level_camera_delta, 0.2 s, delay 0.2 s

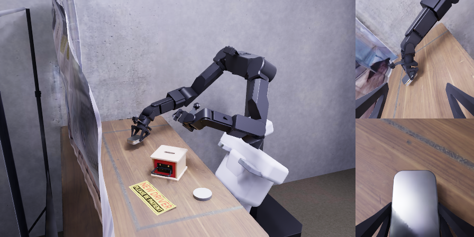R -247 775 1779, -41 74 -53, -80 -3 59, 63. L 11 605 1643, -50 22 84, 72 64 27, 85. Camera 841, 0 34 94, 100 0 0

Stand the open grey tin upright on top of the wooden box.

R556451494482460528487 L500500500500500500499
